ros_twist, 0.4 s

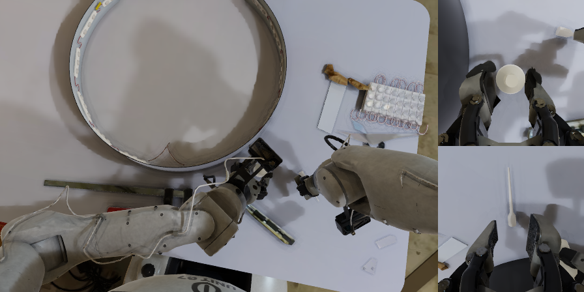R 329 -200 46, 2 2 -100, -64 77 0, 36. L 337 -77 46, 58 -40 -71, -57 -83 1, 33. Camera 220 3 897, 18 3 -98, 19 -98 0

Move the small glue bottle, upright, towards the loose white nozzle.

right_twist: {linear: {x: 0.000, y: 0.000, z: 0.000}, angular: {x: 0.00, y: 0.00, z: 0.00}}
right_gripper: {position: 0.036}
left_twist: {linear: {x: 0.000, y: -0.002, z: -0.010}, angular: {x: 0.00, y: -0.01, z: 0.00}}
left_gripper: {position: 0.060}
